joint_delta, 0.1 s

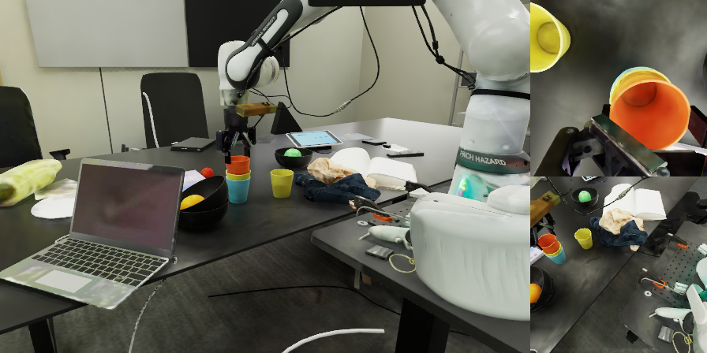R joints 17 38 9 -100 -8 136 16, 589 285 140, -3 0 -100, -24 97 1, 78. Camera -333 775 418, 80 -51 -30, -54 -84 0

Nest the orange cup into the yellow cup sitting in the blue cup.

R505513493497490532512461
